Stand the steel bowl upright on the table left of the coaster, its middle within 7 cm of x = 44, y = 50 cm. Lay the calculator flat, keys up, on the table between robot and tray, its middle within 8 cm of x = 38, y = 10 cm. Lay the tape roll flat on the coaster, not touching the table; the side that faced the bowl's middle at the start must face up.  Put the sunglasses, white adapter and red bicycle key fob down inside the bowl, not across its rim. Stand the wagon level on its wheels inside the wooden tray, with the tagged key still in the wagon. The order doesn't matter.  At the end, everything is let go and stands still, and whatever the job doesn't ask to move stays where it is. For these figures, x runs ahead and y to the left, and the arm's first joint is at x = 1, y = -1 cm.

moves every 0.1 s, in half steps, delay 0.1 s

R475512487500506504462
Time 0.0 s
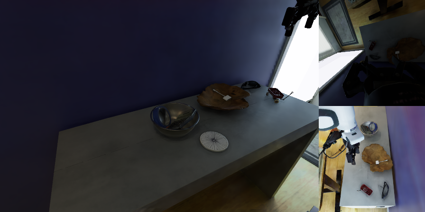C532 R632525417522596517407526473088e678429307

R450522475499512509462
R427532462499518513465
R431530467499516513475
R429532466500516514484
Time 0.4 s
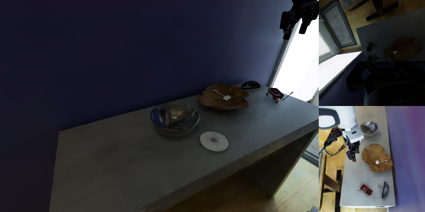C532 R625528412520597515405523478057e677429307

R427532465499520516493
R420536462500522519500
R432528468500518514500
R431530467500518514500
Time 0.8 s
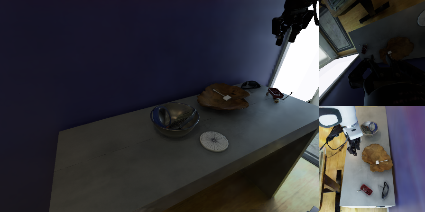C532 R615533407514598513402516486049e675428309

R427532465499520516500
R419536460498522518500
R433530467497518515500
R431530467497518515500
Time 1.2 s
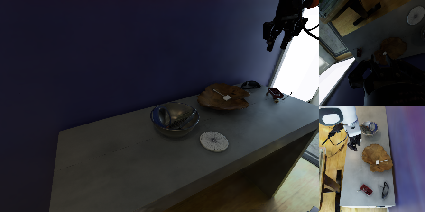C532 R605537402508599512401509495049e674428311

R426532467499520516500
R420536462498522518500
R433530467499518513500
R432532466499518513500
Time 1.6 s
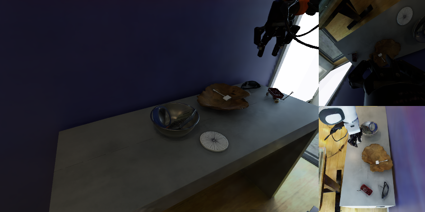C532 R596541398503599511400503502049e672428313

R427532465499520516500
R419534460498522518500
R432530466497518515500
R430530464497518515500
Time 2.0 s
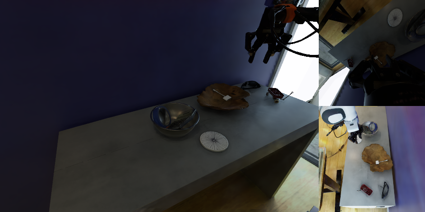C532 R586546392498599511401497511049e669428316

R427532465496520517500
R419534460498522518500
R433530467497518515500
R430530464497518515500
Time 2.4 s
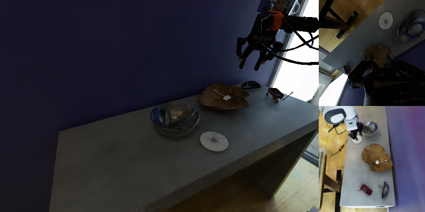C532 R574551386491599511403489520049e665429320

R427532465497520515500
R418534461496522517500
R431528470499518513500
R427530470499518513500
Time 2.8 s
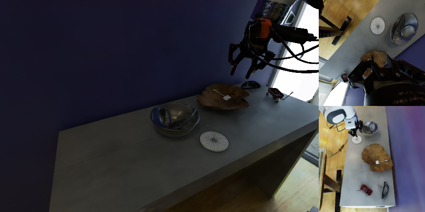C532 R565556380485598511406482529049e661430324

R421530471499518513500
R412532467497520515500
R425526473497516512500
R420528472497518515500
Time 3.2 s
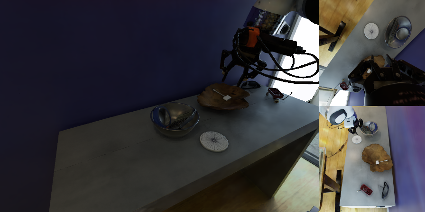C532 R555560375480597512410477537049e657432329

R416530472497520515500
R407534467498522518500
R424528475496516514500
R421534478496518514500
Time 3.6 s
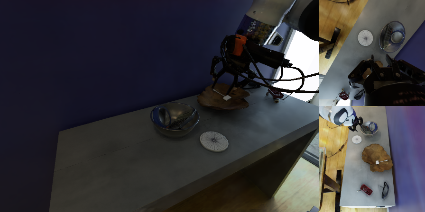C532 R545565369474596513416471545049e651435335

R419536481497520515500
R413540480499520516500
R424536482499516513500
R432538487499516513500
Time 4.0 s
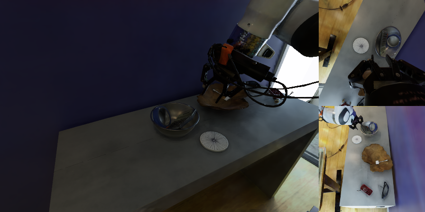C532 R536570364469594515422466552049e644439338

R440536497500514512500
R446532503500514512500
R453530503501512510500
R457524503499510509500
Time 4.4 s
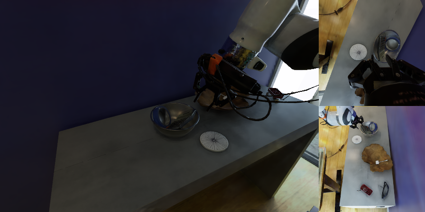C532 R530575363466593516427463557049e637443340

R462518504500508507500
R465514503500506507500
R468512506502506508500
R469512504502504508500e468516479
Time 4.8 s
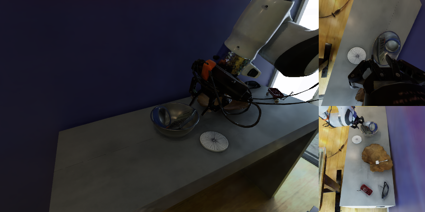C532 R526578362465592517429462560049e633445339

R472512503500504507500e467516477
R475508503501504506500
R478504500
R481500504
